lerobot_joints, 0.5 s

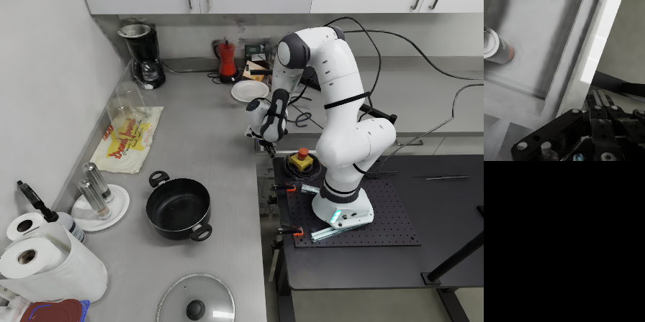R joints -65 43 1 -128 -49 156 -38, 175 -405 -48, -33 -2 -94, -34 94 10, 0. Camera 349 607 1000, -1 -68 -73, -100 2 0
{"j1.pos": -65.0, "j2.pos": 42.5, "j3.pos": 0.7, "j4.pos": -127.9, "j5.pos": -48.7, "j6.pos": 156.1, "j7.pos": -37.7, "grip.pos": 0}

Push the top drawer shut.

{"j1.pos": -61.2, "j2.pos": 46.7, "j3.pos": -4.5, "j4.pos": -122.4, "j5.pos": -67.0, "j6.pos": 150.9, "j7.pos": -55.0, "grip.pos": 0}
